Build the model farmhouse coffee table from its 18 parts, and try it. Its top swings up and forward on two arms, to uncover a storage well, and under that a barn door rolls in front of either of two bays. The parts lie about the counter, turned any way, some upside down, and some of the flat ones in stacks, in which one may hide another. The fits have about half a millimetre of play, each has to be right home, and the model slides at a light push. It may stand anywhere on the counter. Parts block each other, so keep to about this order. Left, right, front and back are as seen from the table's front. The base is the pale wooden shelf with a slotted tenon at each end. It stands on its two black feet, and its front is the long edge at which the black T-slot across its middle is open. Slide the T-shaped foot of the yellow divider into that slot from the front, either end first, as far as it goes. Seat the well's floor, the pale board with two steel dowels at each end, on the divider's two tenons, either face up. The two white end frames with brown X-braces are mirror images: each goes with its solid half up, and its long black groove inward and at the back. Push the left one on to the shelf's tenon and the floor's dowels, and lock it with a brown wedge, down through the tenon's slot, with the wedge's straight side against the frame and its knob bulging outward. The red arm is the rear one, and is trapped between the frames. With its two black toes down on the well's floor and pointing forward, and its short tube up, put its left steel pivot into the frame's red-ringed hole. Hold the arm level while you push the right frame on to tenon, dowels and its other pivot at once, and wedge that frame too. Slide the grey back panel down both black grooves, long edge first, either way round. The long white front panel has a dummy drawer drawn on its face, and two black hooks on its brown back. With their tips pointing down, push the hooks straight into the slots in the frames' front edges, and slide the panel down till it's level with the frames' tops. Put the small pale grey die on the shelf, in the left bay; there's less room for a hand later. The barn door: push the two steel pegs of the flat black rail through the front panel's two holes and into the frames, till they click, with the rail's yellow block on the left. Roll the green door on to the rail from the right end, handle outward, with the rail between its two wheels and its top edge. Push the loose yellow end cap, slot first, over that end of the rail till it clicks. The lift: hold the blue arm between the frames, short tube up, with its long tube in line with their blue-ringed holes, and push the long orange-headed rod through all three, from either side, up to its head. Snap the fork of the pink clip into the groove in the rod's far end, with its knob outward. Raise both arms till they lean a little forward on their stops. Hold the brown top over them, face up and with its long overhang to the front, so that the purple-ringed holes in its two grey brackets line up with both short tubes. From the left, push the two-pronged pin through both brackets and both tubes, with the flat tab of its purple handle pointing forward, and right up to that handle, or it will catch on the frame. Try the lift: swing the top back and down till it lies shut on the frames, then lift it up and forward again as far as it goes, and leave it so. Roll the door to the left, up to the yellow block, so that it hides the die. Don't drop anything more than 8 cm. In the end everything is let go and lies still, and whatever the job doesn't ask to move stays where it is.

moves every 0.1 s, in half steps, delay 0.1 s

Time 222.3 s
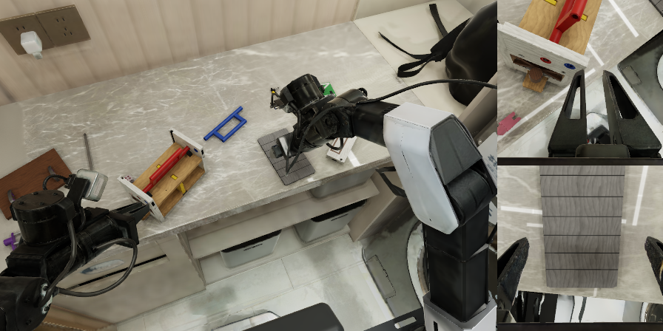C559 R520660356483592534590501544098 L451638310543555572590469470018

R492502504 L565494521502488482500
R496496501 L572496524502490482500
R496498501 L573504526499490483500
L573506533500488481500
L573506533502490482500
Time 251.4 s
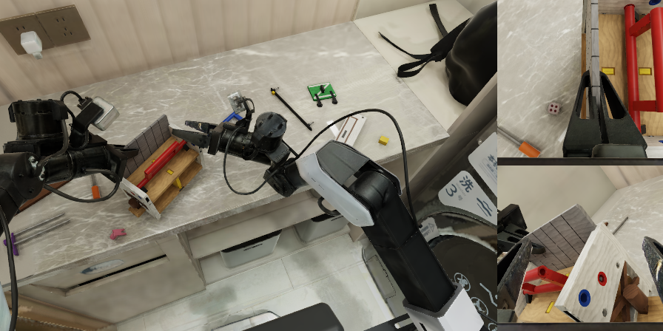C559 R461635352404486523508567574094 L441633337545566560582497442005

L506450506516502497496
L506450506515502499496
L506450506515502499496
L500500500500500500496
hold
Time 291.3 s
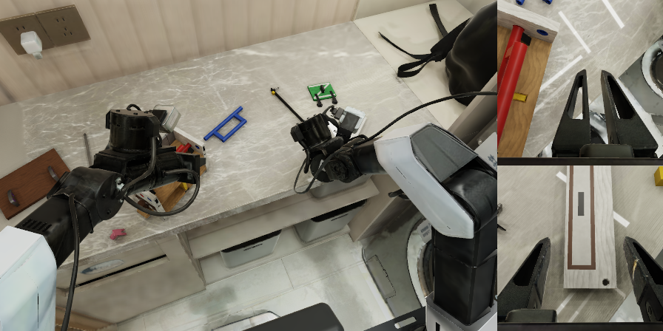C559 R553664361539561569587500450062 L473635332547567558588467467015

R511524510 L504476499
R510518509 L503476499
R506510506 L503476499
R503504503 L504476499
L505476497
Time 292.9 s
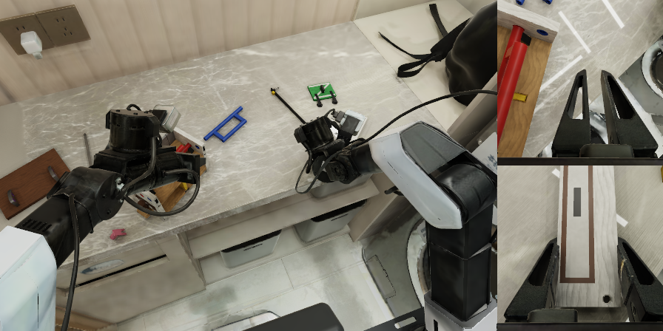C559 R555667362540562567587498450046 L473635332547567558588467467015

R495442503 L504478499
R495444503 L504476499
R496464501 L504476499
R495482503 L503476499
R496496499 L503476499
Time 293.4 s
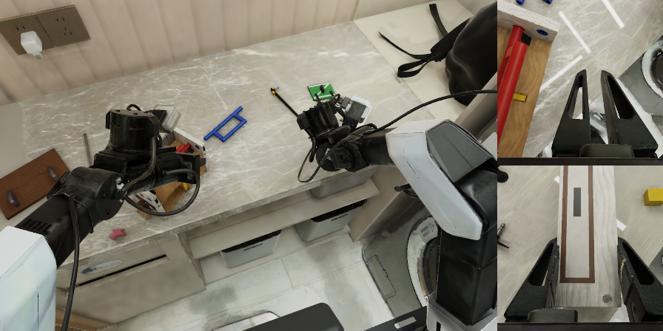C559 R555657363540561568587500450046 L473635332547567558588467467015

R496496499 L503476499
R498498499 L504478499
L504476499
L503482499
L503482499
L503482499
L502482501
L503484499
L503484499
L502484501
L502484501
L503484499
L503486499
L503484499
R477496492508498513490 L496454499505504497500
R457492484517494527490 L490426499507510498500
R439486474520492530490 L481430500513516498500
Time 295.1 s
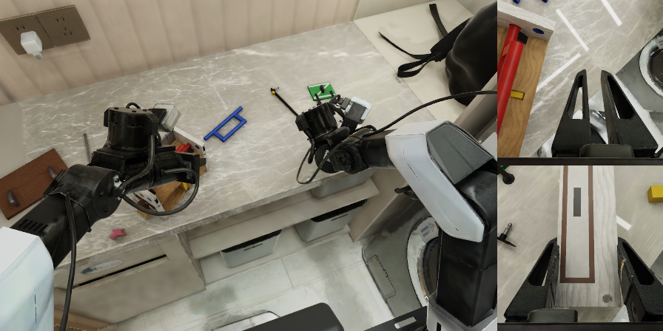C559 R550656362534560572587510451046 L473629331550566556587466463015

R436482471520494528490 L472454501516520497500
R449488477515496518490 L475478498509514497500
R451488477512496515490 L485488499504504499500
R440486476513496517490 L496488499
R431482473515494520490 L501488498
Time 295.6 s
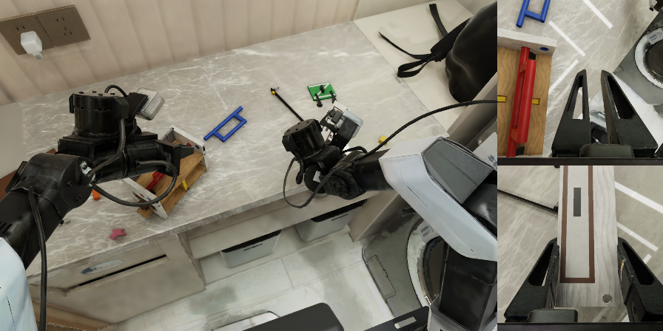C559 R536653356521555581584533457046 L469624332556562555582468452015

R430484471515494520490 L501488498
R432484471513496519490 L501488498
R432486471511496516490 L501488498
R429486472511496516490 L501486498
R427488472513494517490 L501488498
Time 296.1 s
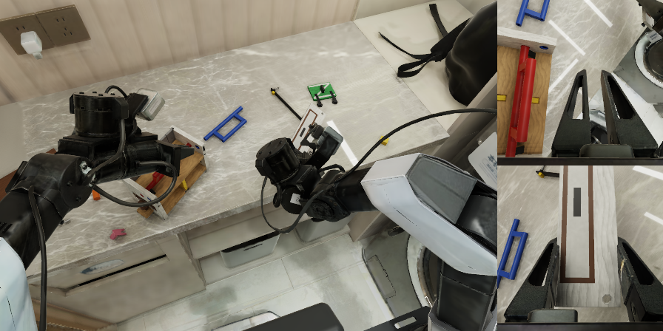C559 R520649348510547588578551463046 L469624331556562555582468452014

R429486472513494517490 L500488500
R431486473511496516490 L501488498
R429486472511496516490 L501486498
R429486472511496516490 L501486498
R430486471513496517490 L500488500
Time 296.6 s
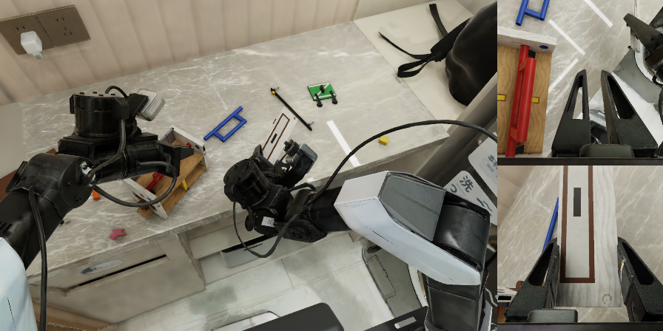C559 R503645341501538593570565472046 L469624331556562555582468452014

R427484472513494519490 L500488500
R430486471513494519490 L500486500
R432486471513496519490 L501488498
R430488471515496520490 L501488498
R429488472515496520490 L501486498
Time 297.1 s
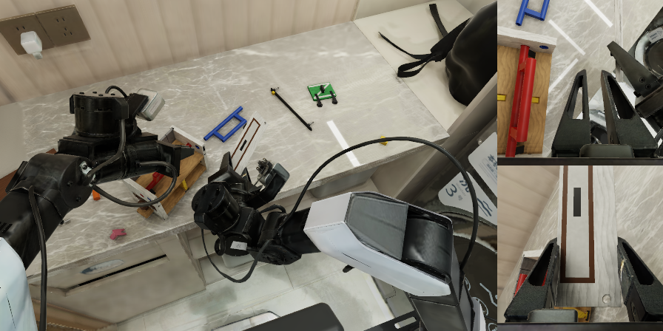C559 R486641334493526596558580483046 L469624331556562555582468452014

R437490475513494519490 L500486500
R446490478513496517490 L500488500
R458492482512498515490 L500488500
R465496484508496513490 L501486498
R478498491506498508490 L501486498
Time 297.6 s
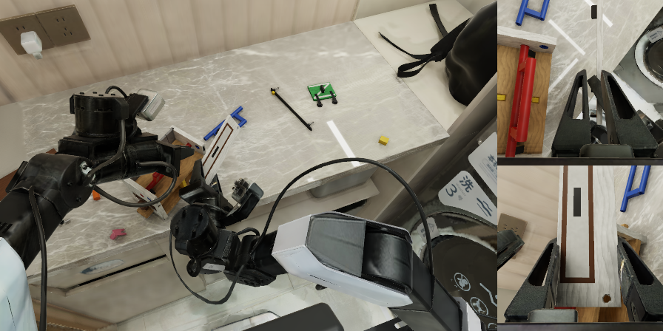C559 R474638329487514598547588493046 L469624331556562555582468452014

R483496494506498508490 L500486500
R483496494507498511490 L500488500
R481498494507498511490 L501486498
R483500494508498509490 L501486498
R485498495506498508490 L500486500
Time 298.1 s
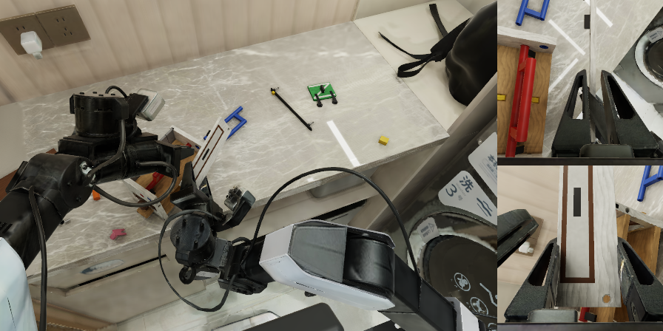C559 R470637328485507599540592499046 L469624331556562555582468452014

R485498493506498508490 L500486500
R487496494506498508490 L500488500
R492500497 L501486498
R496502501 L501486498
L501486498
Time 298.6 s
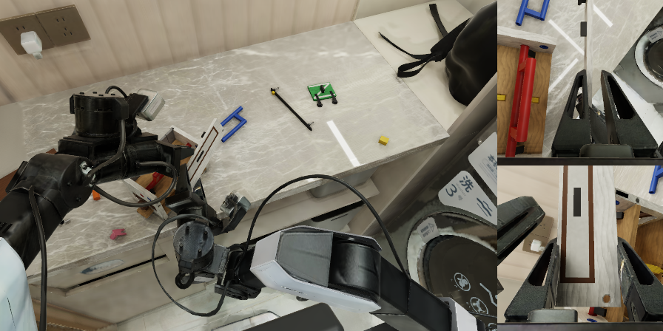C559 R468637327484503599535594502046 L469624331556562555582468452014

L500486500
L500488500
L501488498
L501486498
L500486500
L500488500
L501486498
L501486498
L500486500
L500488500
L507498504
L512508508503500503500
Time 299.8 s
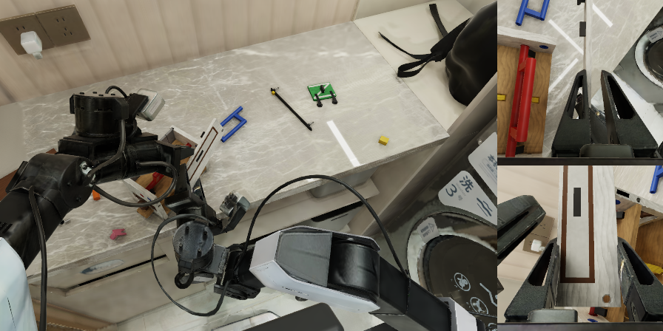C559 R468637327484503599535594502046 L469624332556561556582469452014

L518514514
L523512514
L520504515
L515496511
L513494511
